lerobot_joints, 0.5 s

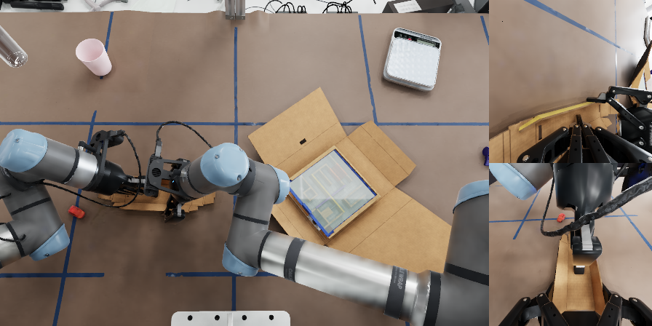R joints 21 -34 54 -33 109 -2, 389 169 8, 2 54 -84, 100 -4 -1, 88. L joints -34 -110 -78 -161 -125 -80, 397 200 16, -4 -58 -82, -5 -81 58, 0. Camera 189 -20 792, 35 -1 -94, -1 -100 1
{"right_j1.pos": 21.4, "right_j2.pos": -33.5, "right_j3.pos": 53.7, "right_j4.pos": -33.3, "right_j5.pos": 108.9, "right_j6.pos": -1.9, "right_grip.pos": 100, "left_j1.pos": -34.0, "left_j2.pos": -110.2, "left_j3.pos": -77.7, "left_j4.pos": -161.1, "left_j5.pos": -124.7, "left_j6.pos": -79.9, "left_grip.pos": 1}

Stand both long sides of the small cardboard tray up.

{"right_j1.pos": 22.2, "right_j2.pos": -34.1, "right_j3.pos": 55.5, "right_j4.pos": -34.7, "right_j5.pos": 109.6, "right_j6.pos": -1.8, "right_grip.pos": 63, "left_j1.pos": -34.0, "left_j2.pos": -110.1, "left_j3.pos": -77.6, "left_j4.pos": -160.8, "left_j5.pos": -124.5, "left_j6.pos": -79.9, "left_grip.pos": 0}
